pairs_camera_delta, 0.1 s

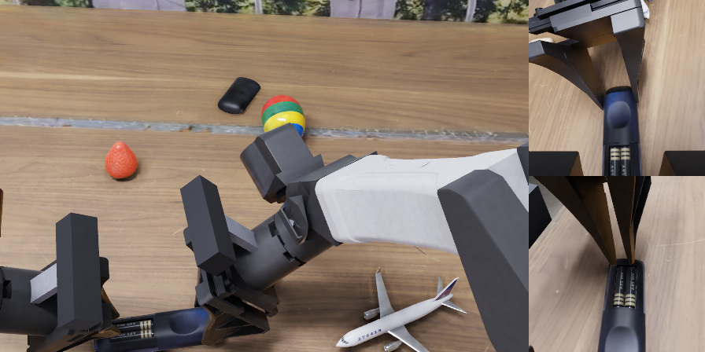R -59 156 789, -77 54 33, -24 -73 64, 39. L -160 152 751, 72 20 66, 14 89 -43, 15. Camera 704, 0 -67 -74

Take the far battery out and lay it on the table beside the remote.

R: position x=+0 y=+0 z=+0 rotation rx=-0.1 ry=+0.0 rz=+0.0 grip=-39 | L: position x=+7 y=+4 z=+1 rotation rx=-0.2 ry=+0.1 rz=-0.2 grip=+1
